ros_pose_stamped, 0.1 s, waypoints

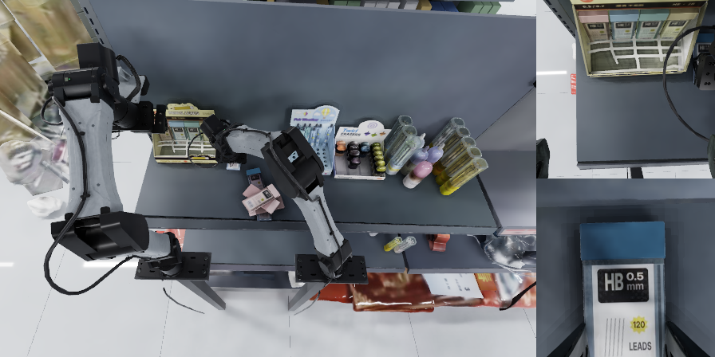R 381 83 17, 43 1 -90, -1 -100 -1, 47. L 275 275 300, 45 -1 -89, 1 -100 2, 98. Camera -181 -26 844, 50 -1 -87, 2 -100 3
right_pose: {position: {x: 0.3812, y: 0.0828, z: 0.0172}, orientation: {x: -0.976, y: 0.007, z: -0.218, w: 0.005}}
right_gripper: {position: 0.0466}
left_pose: {position: {x: 0.2752, y: 0.2751, z: 0.2995}, orientation: {x: 0.973, y: 0.007, z: 0.229, w: 0.006}}
left_gripper: {position: 0.0982}

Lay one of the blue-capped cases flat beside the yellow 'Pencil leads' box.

right_pose: {position: {x: 0.3814, y: 0.0821, z: 0.0138}, orientation: {x: -0.978, y: 0.006, z: -0.210, w: 0.000}}
right_gripper: {position: 0.0403}
